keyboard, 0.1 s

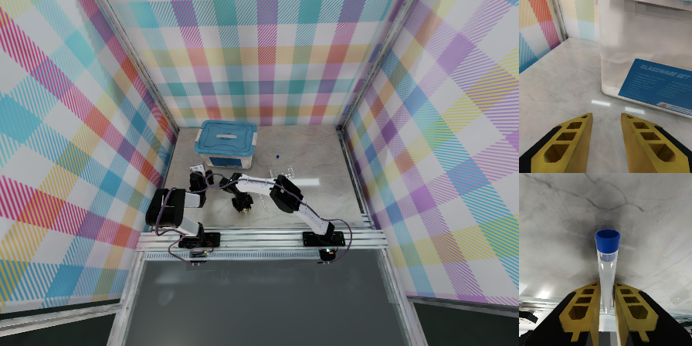R -93 950 324, 7 96 -25, 95 1 30, 14. L -321 888 529, -10 43 90, 98 -11 16, 34. Camera 963, -1 86 51, 100 2 0

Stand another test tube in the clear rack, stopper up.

R> r11 w4 j2 x7 L> x1
